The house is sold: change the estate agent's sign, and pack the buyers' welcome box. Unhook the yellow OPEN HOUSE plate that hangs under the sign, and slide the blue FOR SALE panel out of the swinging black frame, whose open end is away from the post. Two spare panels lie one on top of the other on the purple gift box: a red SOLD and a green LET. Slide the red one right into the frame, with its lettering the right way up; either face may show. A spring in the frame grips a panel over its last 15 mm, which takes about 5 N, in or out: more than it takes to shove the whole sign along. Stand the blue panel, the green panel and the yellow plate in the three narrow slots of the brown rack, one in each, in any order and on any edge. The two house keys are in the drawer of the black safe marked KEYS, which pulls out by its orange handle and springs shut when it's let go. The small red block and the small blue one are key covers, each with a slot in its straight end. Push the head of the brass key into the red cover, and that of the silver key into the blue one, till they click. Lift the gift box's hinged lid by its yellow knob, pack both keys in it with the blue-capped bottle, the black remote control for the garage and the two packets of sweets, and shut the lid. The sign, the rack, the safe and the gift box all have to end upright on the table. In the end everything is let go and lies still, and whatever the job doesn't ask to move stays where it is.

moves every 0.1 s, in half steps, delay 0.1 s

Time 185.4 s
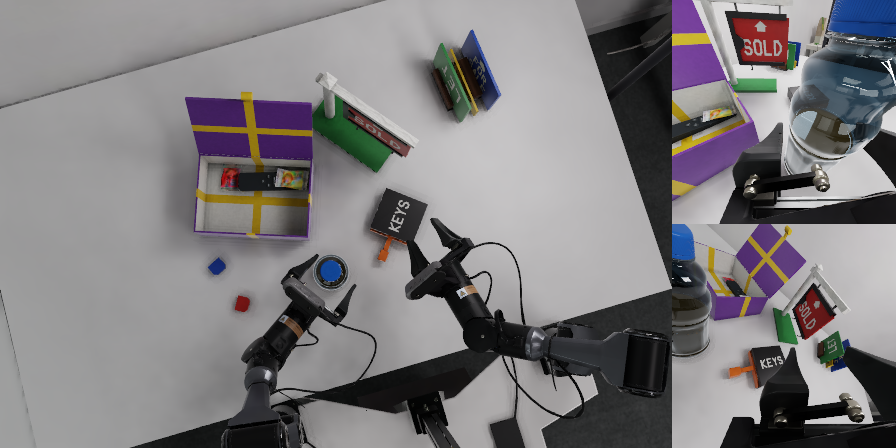C583 R533818284458539582561445558061 L493842266557539572579498438083

L496504505
L496504505
L496504505
L497504503499500504460
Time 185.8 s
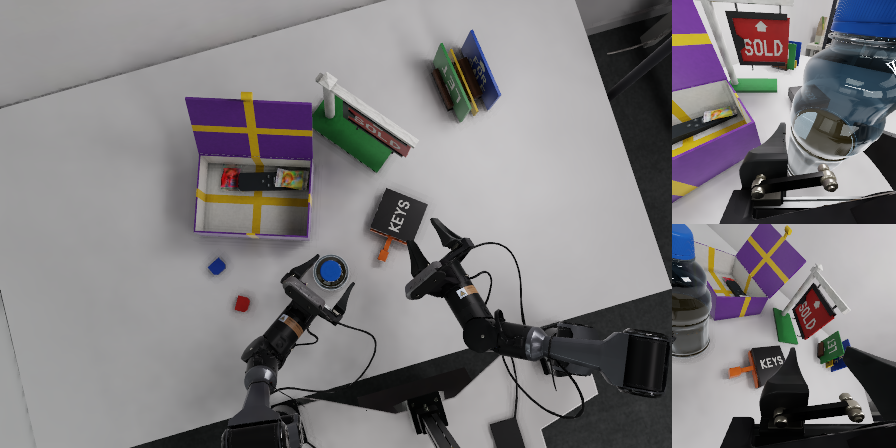C583 R533818284458539582561445558061 L492843267557540572579498439083

L499502502499500502460
L500502500500500500460
L500502500500502500460
L500500500500500500460
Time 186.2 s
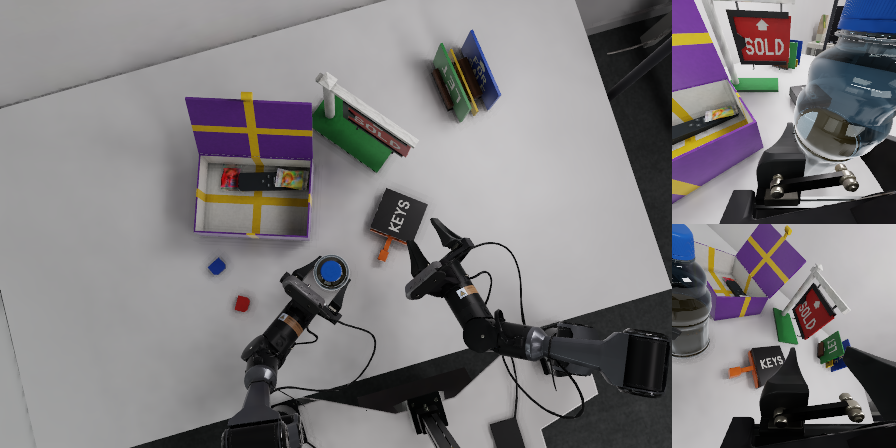C583 R533818284458539582561445558061 L492843267557540572579498439066

L500500500500500500460
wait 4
L490470497503498505490
L483440495506496510490
L470442498510494522490
